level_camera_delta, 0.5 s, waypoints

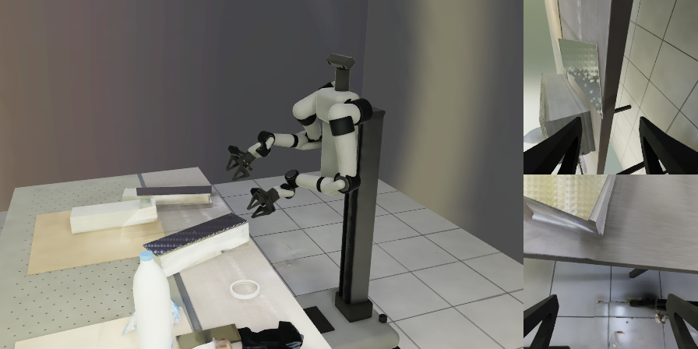R -141 779 2147, -73 67 -13, -37 -22 90, 89. L -41 845 1859, -75 42 -51, 35 91 24, 45. Base. Camera 868, 0 34 94, 100 0 0

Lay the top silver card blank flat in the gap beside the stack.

R500500500500500500499 L471506486519494474544 B500500500
